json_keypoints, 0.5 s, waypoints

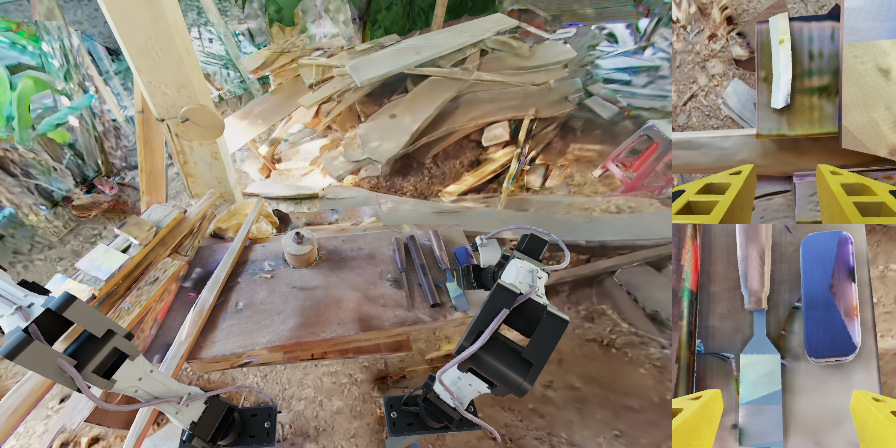R 296 -408 93, 54 5 -84, 4 -100 -3, 68. L 211 634 191, 16 31 -94, 89 -46 0, 32. Camera -117 -11 826, 65 -4 -76, -7 -100 -1
{"right": {"points": [230.6, -414.1, 193.1, 294.0, -364.7, 93.8, 297.7, -452.2, 91.3]}, "left": {"points": [191.3, 596.8, 303.4, 233.7, 622.2, 191.1, 187.6, 645.8, 190.9]}}

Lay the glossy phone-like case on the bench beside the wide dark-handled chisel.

{"right": {"points": [229.9, -413.6, 197.7, 294.8, -365.2, 98.9, 299.6, -452.7, 98.0]}, "left": {"points": [191.3, 596.8, 303.4, 233.7, 622.2, 191.0, 187.6, 645.7, 190.8]}}
